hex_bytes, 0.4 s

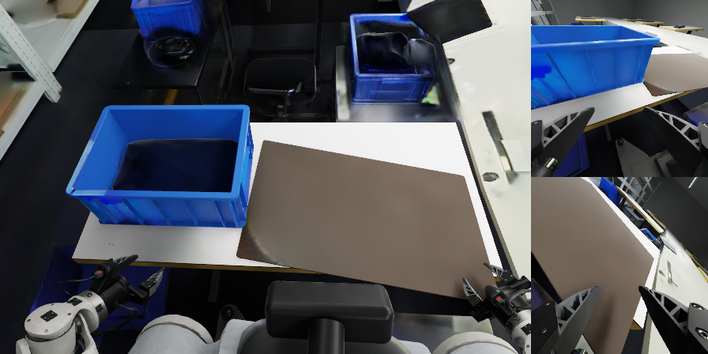R 471 896 280, -11 53 84, 73 -53 43, 61. L -358 799 293, 37 57 73, 90 -4 -43, 82. Camera 946, -6 82 56, 100 8 0

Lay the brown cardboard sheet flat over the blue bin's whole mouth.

84A5FC60C805A6022C40C800800800800800800000
